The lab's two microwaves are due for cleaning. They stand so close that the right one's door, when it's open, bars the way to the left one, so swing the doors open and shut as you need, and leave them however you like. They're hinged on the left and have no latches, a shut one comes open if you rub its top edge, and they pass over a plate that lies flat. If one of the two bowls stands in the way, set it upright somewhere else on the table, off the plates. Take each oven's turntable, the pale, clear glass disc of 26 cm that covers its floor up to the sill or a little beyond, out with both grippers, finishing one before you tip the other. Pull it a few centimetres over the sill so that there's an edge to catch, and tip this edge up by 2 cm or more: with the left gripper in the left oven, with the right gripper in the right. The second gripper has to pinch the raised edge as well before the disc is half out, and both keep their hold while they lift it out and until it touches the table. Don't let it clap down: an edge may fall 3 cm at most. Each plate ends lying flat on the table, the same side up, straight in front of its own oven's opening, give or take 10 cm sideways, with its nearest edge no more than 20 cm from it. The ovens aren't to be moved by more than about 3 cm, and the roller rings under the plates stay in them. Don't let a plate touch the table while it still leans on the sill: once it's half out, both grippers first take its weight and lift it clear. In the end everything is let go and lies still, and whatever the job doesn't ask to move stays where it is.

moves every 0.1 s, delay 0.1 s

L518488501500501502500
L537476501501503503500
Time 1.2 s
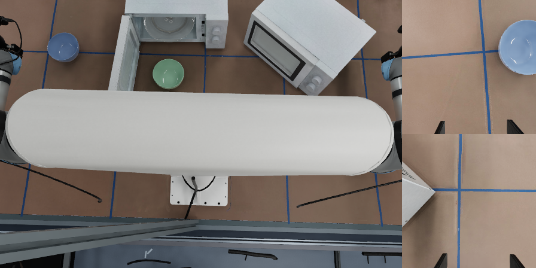C576 R711821409509600501600491499088 L291815415495600502599505490088

L555464502501504505492
L566456501502504505492
L572452500502504506485
L575450499502504505485
L558461499501503504485
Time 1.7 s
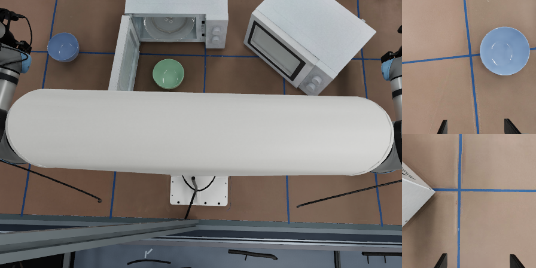C576 R711821409509600501600491499088 L306805415491600503599510487081

L559460500501503504487
L561460499501503504492
L567456499501503504488
L572452498501503503493
L575450497501503503489
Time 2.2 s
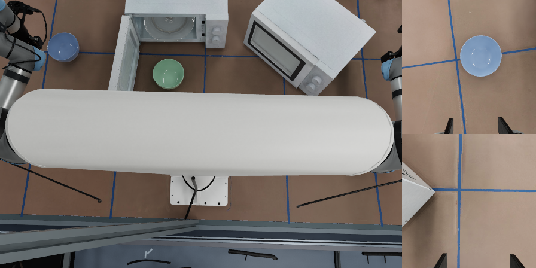C576 R711821409509600501600491499088 L325792414487599505598514484066

L576449497501503503489
L559461497501502502488
L559461497501502502489
L560460496501501502493
L566456496501501502494
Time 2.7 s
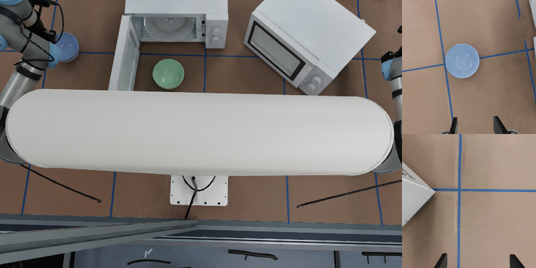C576 R711821409509600501600491499088 L347778413484598506597517482051

L572452495501501503500
L575450495
L558461496
L559461495
L560460495501501501500
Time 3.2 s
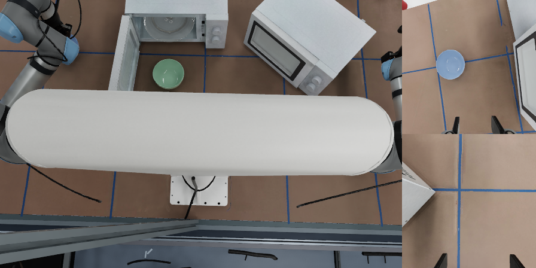C576 R711821409509600501600491499088 L367764411482598507596519481050

L566456494501501502500
L553465495
L538475496
L522485497
L511492499
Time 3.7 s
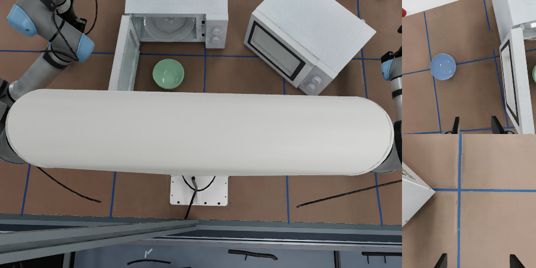C576 R711821409509600501600491499088 L382754410480598508596521481050

L506496499
L503498500
hold
hold
L498502500
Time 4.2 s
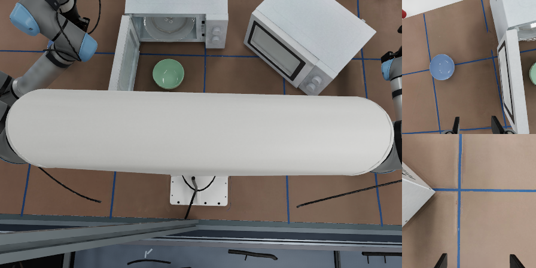C576 R711821409509600501600491499088 L384753410480598508596521481050

L498502500
L498502500
L498501500
hold
hold
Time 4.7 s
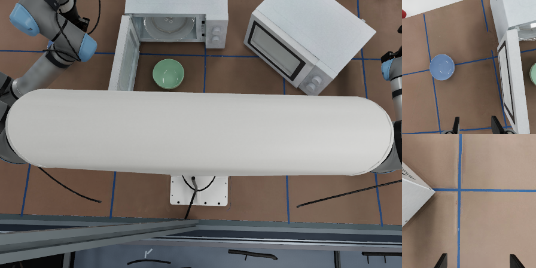C576 R711821409509600501600491499088 L383753410480598508596521481050

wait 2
L506504505
L521519516499501501500
L547542531498502502500
L580571545497503502500
L572564538498503502500
L598588539498504502500
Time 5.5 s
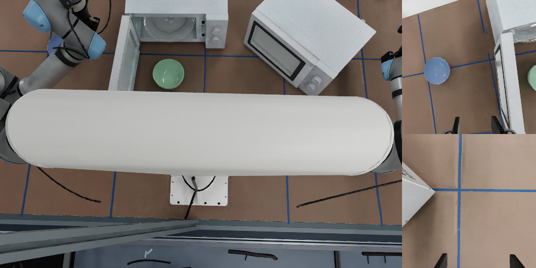C576 R711821409509600501600491499088 L395764417479597507595522479050

L577569527499503501500
L606595522499503501500
L584575514
L614602504499503500500
L590580500
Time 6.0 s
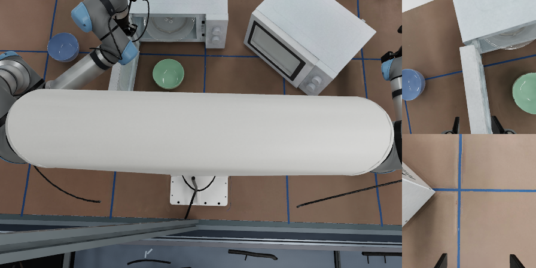C576 R711821409509600501600491499088 L419786424478597506594523476050

L616603486499503498500
L590580485
L610597469499502497500
L584574473499502497500
L596584459499501497500
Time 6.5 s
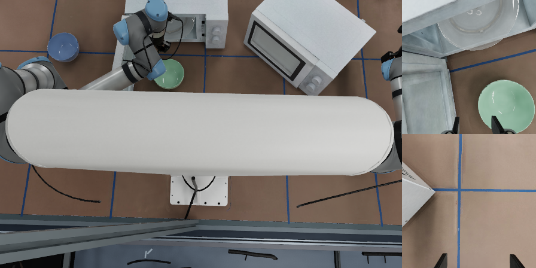C576 R711821409509600501600491499087 L449813420479598506594521474050

L572562467
L575564460499501497500
L562553463
L546539472
L531525480
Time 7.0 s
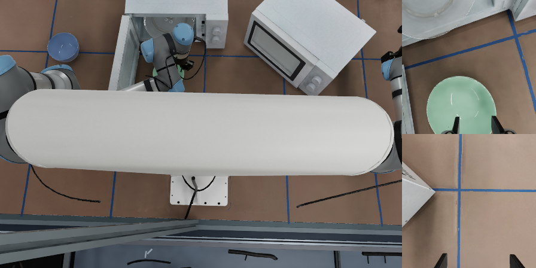C576 R711821409509600501600491499087 L471833409482598505594519472050

L518514488
L510507494
L506503497
L504502498
L503501499
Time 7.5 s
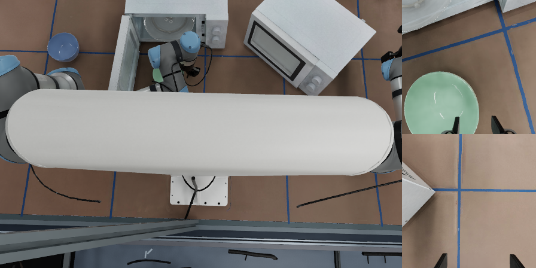C576 R711821409509600501600491499087 L476837406483598505594518472050

hold
hold
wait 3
L498504500
L498509501
L498513501
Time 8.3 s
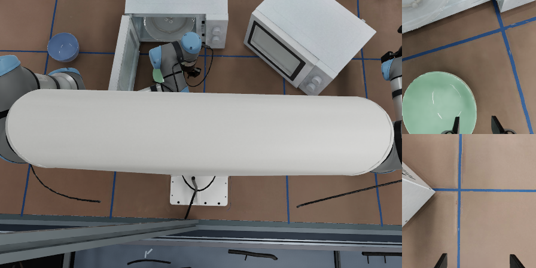C576 R711821409509600501600491499087 L477838405483598505594518472050

L497512501
L497513501500500500493
L497513500500500500493
L497514500500500500493
L497514500
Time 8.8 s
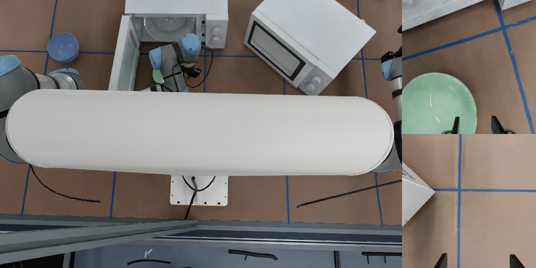C576 R711821409509600501600491499087 L477841406483598505594517472045

L497511500
L497510500500500500492
L497509500500500500492
L497509500500500500492
L497509500
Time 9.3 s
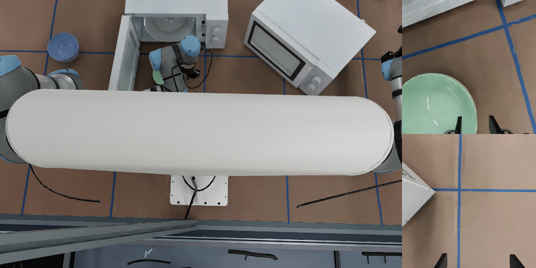C576 R711821409509600501600491499087 L477844406483598505594517472040

L497509500
L497509500
L497508500
L497507500500499500491
L498506500500499500491
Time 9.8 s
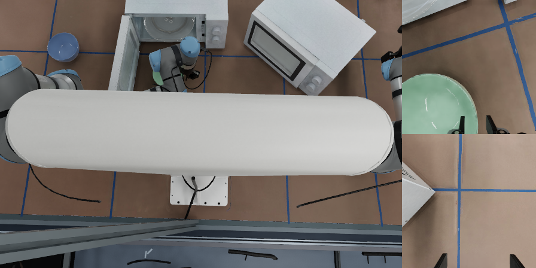C576 R711821409509600501600491499087 L476846406484599505594517472035

L498506500500500500491
L498506500
L498506500
L497506500
L497506499
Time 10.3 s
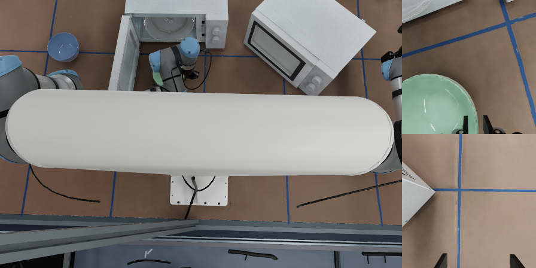C576 R711821409509600501600491499087 L476847406484599505594517472026

L497505499
L497505499
L497505500
L498506500
L498505500
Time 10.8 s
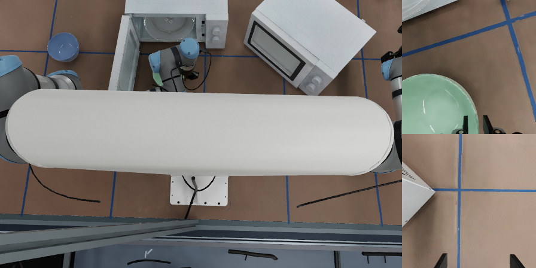C576 R711821409509600501600491499087 L476849406484599505594517472026

L498504500500499501474
L498503500500499501474
L498502499500499501474
L499502499
L499501499500500500486
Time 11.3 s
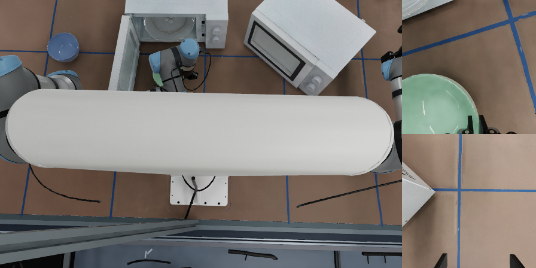C576 R711821409509600501600491499087 L475850406483598505594518472006

L500500500500500500494
L500500500500500500495
L500500500499500500495
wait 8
L499494500
L499488500
L497476482500498499495
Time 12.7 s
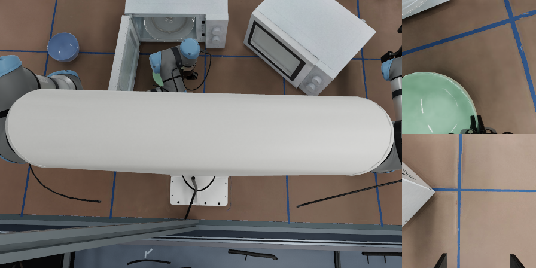C576 R711821409509600501600491499087 L475850406483598504594518472006

L494464465500495498495
L491456449500493497495
L489453436500492497495
L487450431500491497495
L486449428500490497495
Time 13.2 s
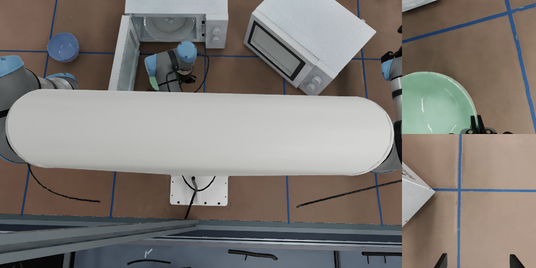C576 R711821409509600501600491499087 L473840395484599503596516477006

L485449427500490497495
L484449426500490497495
L483448426500490497495
L482448426500490497495
L486460444500492497495
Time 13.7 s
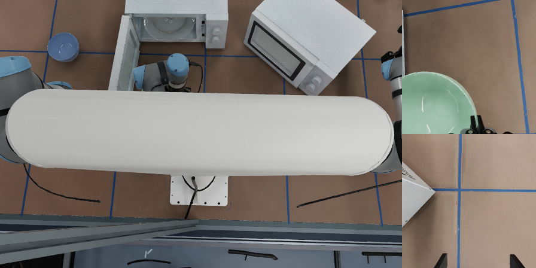C576 R711821409509600501600491499087 L468824371487599502598513488006

L485460444500492497495
L485460444500492497495
L483456438500491497495
L482453433500491497495
L485462448500493498495
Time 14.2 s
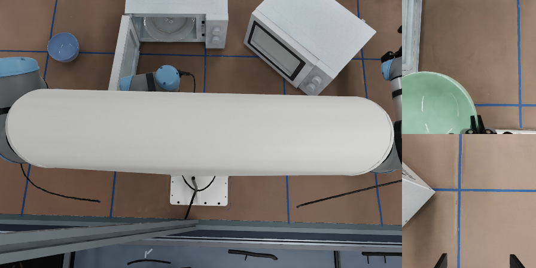C576 R711821409509600501600491499087 L464813355489599500599511496006

L489473464500495498495
L493484480500497499495
L496492490
L498496496
L499497498
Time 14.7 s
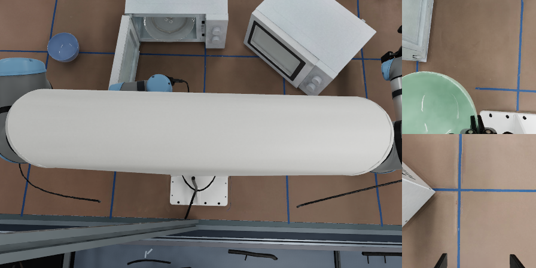C576 R711821409509600501600491499087 L460805344491600500600509502006

hold
hold
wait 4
L498506500
L489520498500501501495
L474540495
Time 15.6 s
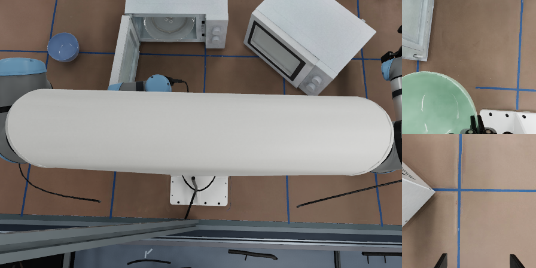C576 R711821409509600501600491499087 L460805344491600500600509502006

L456562491500502504495
L436578486500502505495
L419586482500502506495
L406586480500502506495
L424565483500502504495
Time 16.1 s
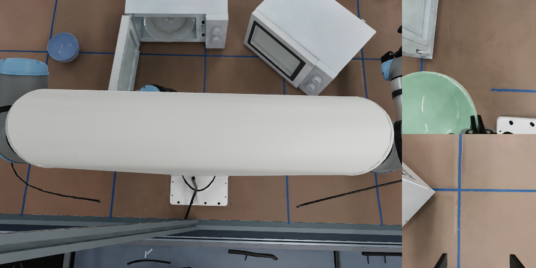C576 R711821409509600501600491499087 L446823342488599500599512500006

L423556484500502504495
L429545485500502504495
L440535488500501503495
L456524491
L472515494
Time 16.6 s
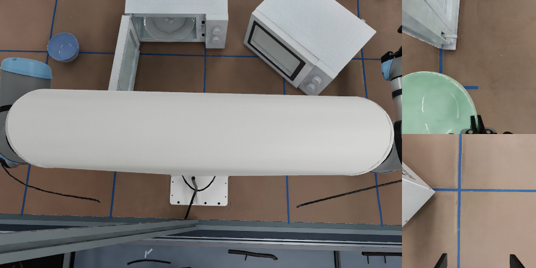C576 R711821409509600501600491499087 L424839338484599501599516498006

L485508497
L492504498
L496502499
L497502499
L498501499
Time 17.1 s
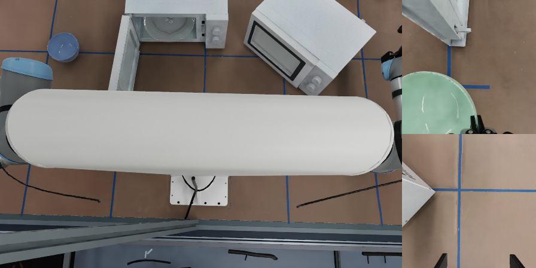C576 R711821409509600501600491499087 L419842337483599501599517498006

hold
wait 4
L501503500
L501505500
L501508500
L502508500
